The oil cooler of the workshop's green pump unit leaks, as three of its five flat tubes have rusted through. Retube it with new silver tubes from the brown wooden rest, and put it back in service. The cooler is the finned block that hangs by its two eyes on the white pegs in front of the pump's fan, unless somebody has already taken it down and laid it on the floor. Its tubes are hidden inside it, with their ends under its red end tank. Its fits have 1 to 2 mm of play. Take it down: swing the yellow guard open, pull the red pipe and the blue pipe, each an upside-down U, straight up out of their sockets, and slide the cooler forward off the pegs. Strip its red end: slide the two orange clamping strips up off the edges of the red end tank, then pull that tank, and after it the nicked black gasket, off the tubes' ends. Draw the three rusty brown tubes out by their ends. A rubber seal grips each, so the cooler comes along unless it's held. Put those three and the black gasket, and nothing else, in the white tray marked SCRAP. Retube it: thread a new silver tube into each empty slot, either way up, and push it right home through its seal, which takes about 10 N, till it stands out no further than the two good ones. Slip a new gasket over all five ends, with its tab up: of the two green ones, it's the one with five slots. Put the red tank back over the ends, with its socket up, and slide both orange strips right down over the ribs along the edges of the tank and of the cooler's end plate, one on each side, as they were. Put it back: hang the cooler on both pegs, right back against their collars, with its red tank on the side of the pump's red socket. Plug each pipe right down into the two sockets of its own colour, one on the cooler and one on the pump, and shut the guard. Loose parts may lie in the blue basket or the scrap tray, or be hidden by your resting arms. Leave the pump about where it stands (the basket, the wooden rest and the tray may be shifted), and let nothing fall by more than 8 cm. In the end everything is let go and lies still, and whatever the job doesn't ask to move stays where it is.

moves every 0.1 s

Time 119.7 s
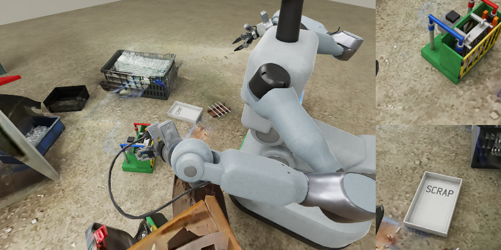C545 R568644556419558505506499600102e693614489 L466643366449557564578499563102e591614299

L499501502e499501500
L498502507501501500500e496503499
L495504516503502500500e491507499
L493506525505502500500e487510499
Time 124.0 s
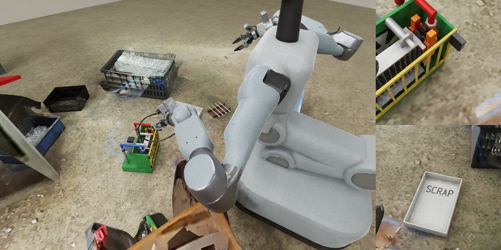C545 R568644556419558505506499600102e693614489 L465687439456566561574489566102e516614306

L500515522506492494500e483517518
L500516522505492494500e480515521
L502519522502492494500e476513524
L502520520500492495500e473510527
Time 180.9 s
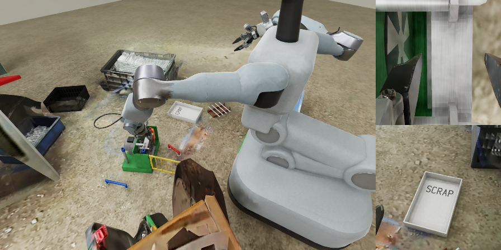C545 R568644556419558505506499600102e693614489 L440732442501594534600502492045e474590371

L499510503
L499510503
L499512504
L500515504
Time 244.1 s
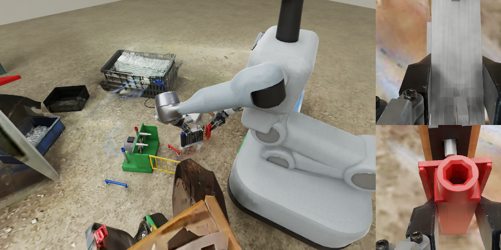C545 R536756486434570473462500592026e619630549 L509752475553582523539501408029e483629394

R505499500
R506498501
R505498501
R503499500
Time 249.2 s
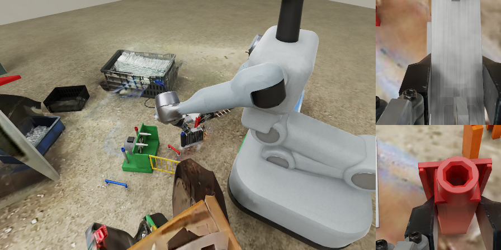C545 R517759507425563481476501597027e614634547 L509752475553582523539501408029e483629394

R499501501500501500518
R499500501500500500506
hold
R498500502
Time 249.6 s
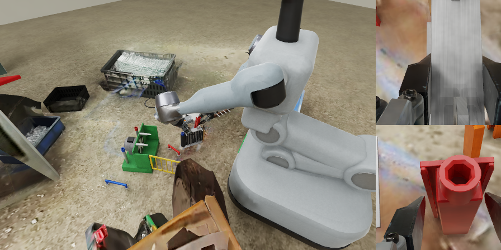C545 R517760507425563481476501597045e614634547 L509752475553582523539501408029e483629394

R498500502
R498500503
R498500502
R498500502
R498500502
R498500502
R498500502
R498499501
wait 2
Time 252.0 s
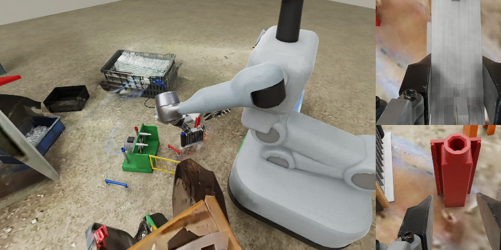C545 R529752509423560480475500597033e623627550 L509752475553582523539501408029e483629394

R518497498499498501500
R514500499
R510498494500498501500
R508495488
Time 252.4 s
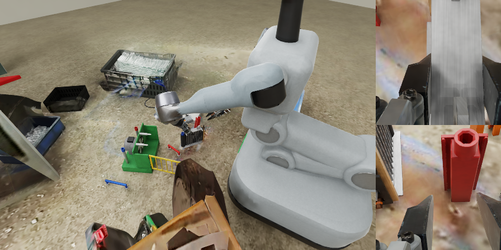C545 R533750508422558477472500596033e625625550 L509752475553582523539501408029e483629394

R510495487499498501500e511500498
R509494486498497502500e511500498
R509495488
R508494488499498502500
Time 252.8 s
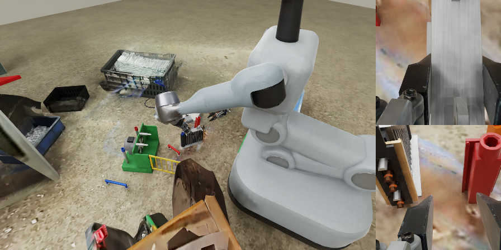C545 R536748502421556474469501595033e628625549 L509752475553582523539501408029e483629394

R507494489
R505496489500498501500
R502495486
R500496485499498501500
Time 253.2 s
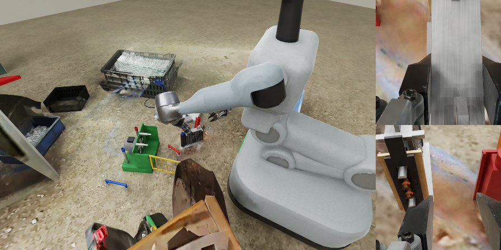C545 R536745498420554472467500594033e629625549 L509752475553582523539501408029e483629394

R500495484
R500496485499498501500e506504497
R500496485e507504497
R500496488500499501500
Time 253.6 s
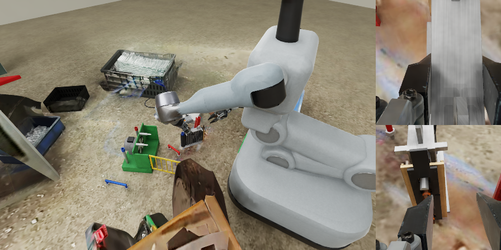C545 R536744493420553470465501594033e630626549 L509752475553582523539501408029e483629394

R499496490
R501498493499499500500
R499499492
R497500493
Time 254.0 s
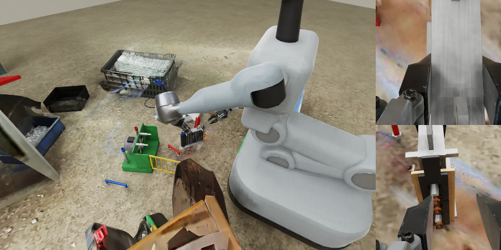C545 R535743490420552469464501593033e630627548 L509752475553582523539501408029e483629394

R495500492500499501500
R495500494
R496501495
R497501497
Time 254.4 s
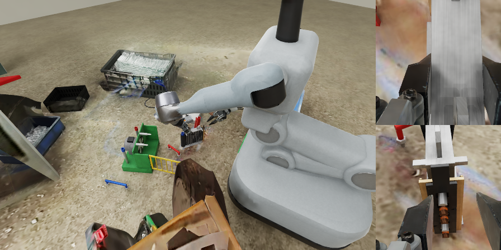C545 R533742488420551468463501593033e629628548 L509752475553582523539501408029e483629394

R498501496e504504497
R497501496e504505497
R499501495499499501500
R499500494
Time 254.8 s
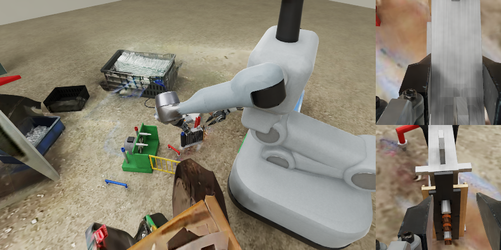C545 R532742486420550467463500593033e629630547 L509752475553582523539501408029e483629394

R499502496
R498502496
R498502496
R499502496
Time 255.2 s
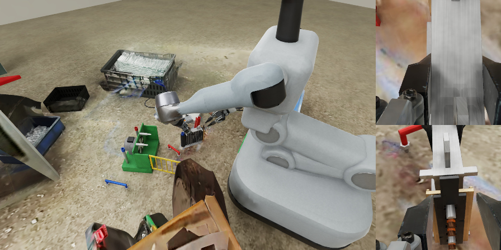C545 R530743485420550467462501593033e628631547 L509752475553582523539501408029e483629394

R498501496
R499501497
R500500498
hold
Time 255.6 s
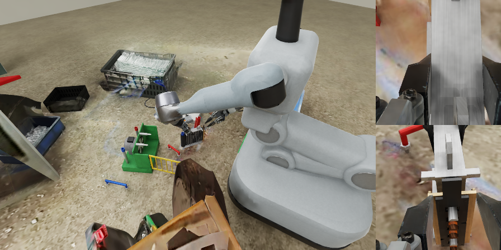C545 R530743484420550467462500593033e628631547 L509752475553582523539501408029e483629394

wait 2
R496503497500499500500
R491506495
R492505497
R491505499
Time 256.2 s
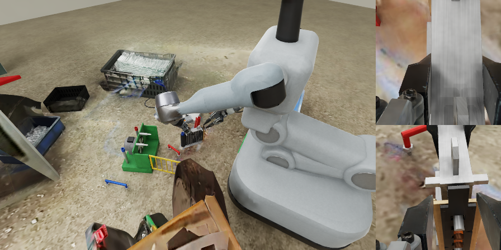C545 R527744482420550466462501592033e626633546 L509752475553582523539501408029e483629394

R491507498
R492505498
R497503501501499500468
R499502502501499500468
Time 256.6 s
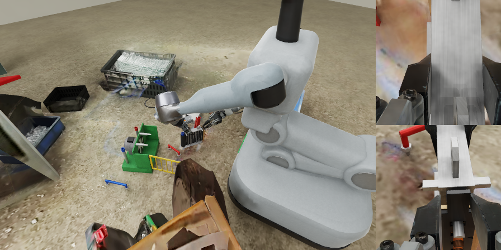C545 R525746481420550466461500592019e624635545 L509752475553582523539501408029e483629394

R499500501500500500479
R500501501500500500486
R500501500500500500486
R500501500500500500486
R504500502
R508500504
R508500504
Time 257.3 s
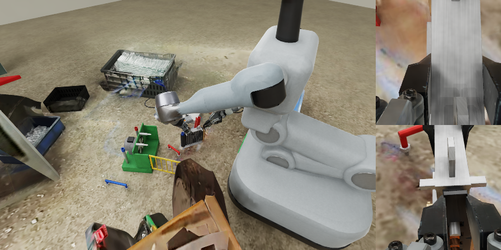C545 R526745482420550466461500592015e625635545 L509752475553582523539501408029e483629394

R509501502
R509500502
R510501502
R509500502
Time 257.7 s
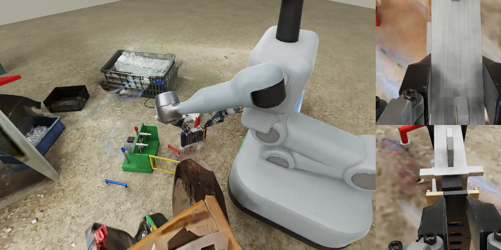C545 R528745483420550466461500592015e627633546 L509752475553582523539501408029e483629394

R509499502
R508499502e509498499
R508500501e509499498
R506499501
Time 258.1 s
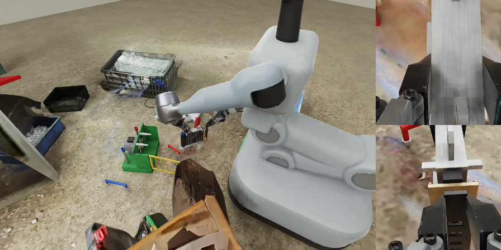C545 R531745484420550466461500592015e629633546 L509752475553582523539501408029e483629394

R506499502
R506499502
R506499501
R506499501
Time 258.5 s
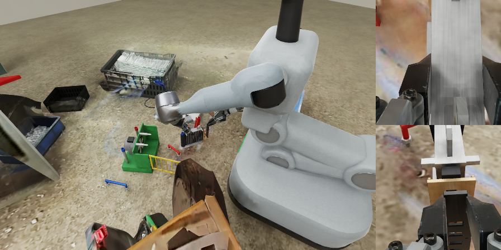C545 R532744485420550466461500592015e630632546 L509752475553582523539501408029e483629394

R507499501
R507499501
R508499501
R507499501
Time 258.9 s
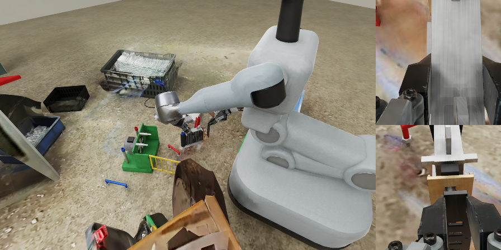C545 R534744486420550466461500592015e631631546 L509752475553582523539501408029e483629394

R506500500
R504500499e506501498
R503501499e506501498
R502501500
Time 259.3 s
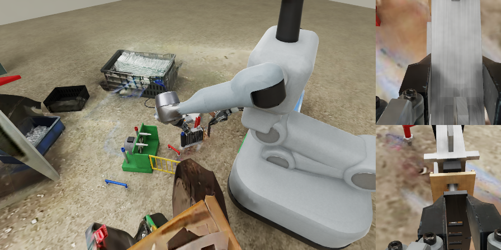C545 R535744486420550466461500592015e633631546 L509752475553582523539501408029e483629394

hold
hold
R502501500
R502501500
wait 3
R501499506503497499490
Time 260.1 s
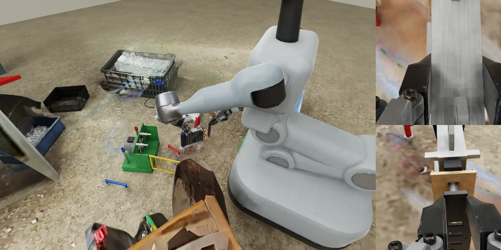C545 R536744486421550466460500592015e633630546 L509752475553582523539501408029e483629394

R502497512506493498490
R499494517508492497490
R498495511506495498490
R498494509505495499490
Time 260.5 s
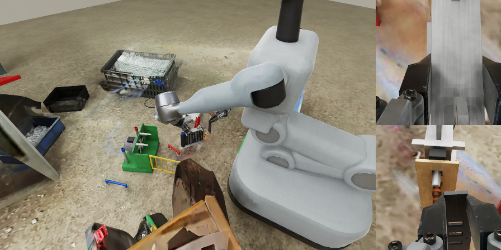C545 R536743491425556464453493588015e634625548 L509752475553582523539501408029e483629394

R500496510506492497490
R498495516508492497490
R497494511506495499490
R497494510505494499490
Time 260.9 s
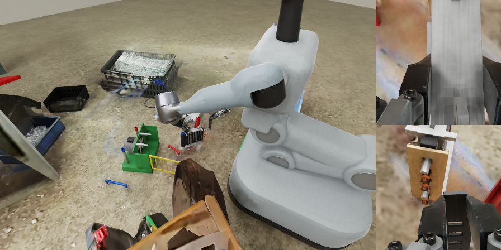C545 R537742496431562463444488582015e634620550 L509752475553582523539501408029e483629394

R499496511506492497490
R496495517508493497490
R496494511506495499490
R496494510506494499490
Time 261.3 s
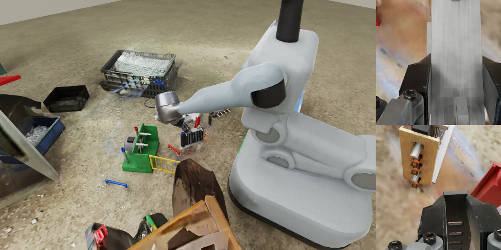C545 R538741501439569462434483573015e634616551 L509752475553582523539501408029e483629394

R498496512507492497490
R495495515507492498490
R495495511505495499490
R496496511506495498490
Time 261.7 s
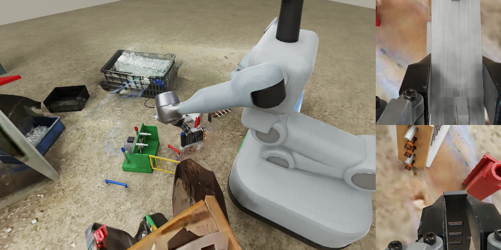C545 R537740505445574462428479566015e634614552 L509752475553582523539501408029e483629394

R496496513507493497490
R493494514508492498490
R494496511505495499490
R494496509505495499490
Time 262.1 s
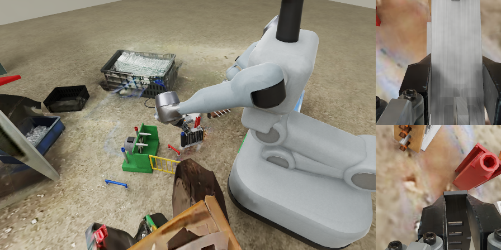C545 R537740510452580465420476555015e633612553 L509752475553582523539501408029e483629394

R494498512507492498490
R491497515508492497490
R492497510505495498490
R491497509505495499490
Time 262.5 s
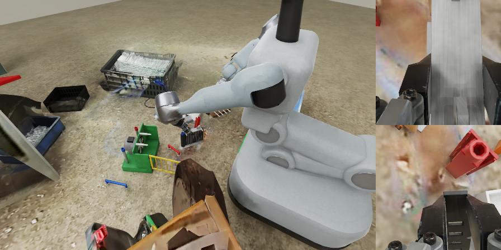C545 R535739514458585468415475546015e631611553 L509752475553582523539501408029e483629394

R492499511507493498490
R489498513508492498490
R491498510505494498490
R491499509505494498490
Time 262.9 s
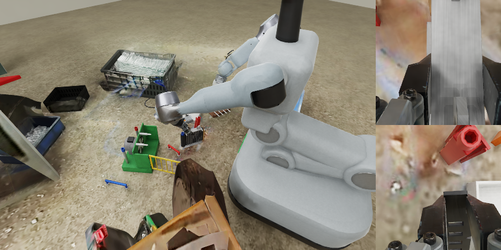C545 R533739519465589472409475533015e627612554 L509752475553582523539501408029e483629394

R490500511507493498490
R487500511508492498490
R491500508506494498490
R490500507505495498490
